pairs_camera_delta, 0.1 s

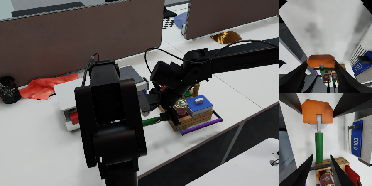R 56 77 702, -39 62 68, -36 -78 51, 45. L -44 113 676, 25 68 69, -37 -59 72, 69. Camera 631, 0 -76 -65

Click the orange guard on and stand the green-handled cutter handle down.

R: position x=+42 y=-20 z=-15 rotation rx=-2.7 ry=+5.6 rz=+10.5 grip=+1 | L: position x=-2 y=-12 z=-4 rotation rx=+8.0 ry=+7.0 rz=+11.2 grip=-41
